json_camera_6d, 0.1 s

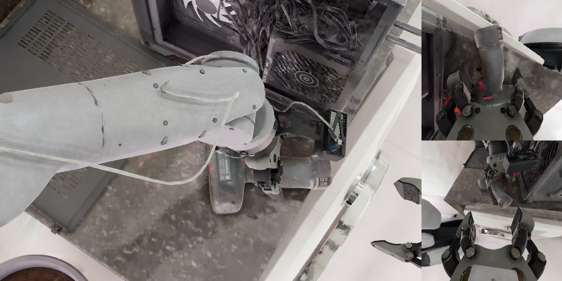R 245 103 744, -84 -25 47, 43 -85 30, 87. L 112 42 852, 39 37 85, -13 93 -34, 88. Camera 861, 0 -34 -94
{"right": {"position": [0.245, 0.103, 0.744], "rotation": [-0.324, -0.458, -0.828, 0.426, -0.852, 0.305], "gripper": 0.087}, "left": {"position": [0.112, 0.042, 0.852], "rotation": [0.913, -0.023, -0.406, -0.130, 0.930, -0.343], "gripper": 0.088}}

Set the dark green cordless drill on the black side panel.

{"right": {"position": [0.245, 0.103, 0.744], "rotation": [-0.325, -0.459, -0.827, 0.426, -0.852, 0.305], "gripper": 0.087}, "left": {"position": [0.111, 0.044, 0.862], "rotation": [0.914, -0.024, -0.405, -0.127, 0.931, -0.341], "gripper": 0.087}}
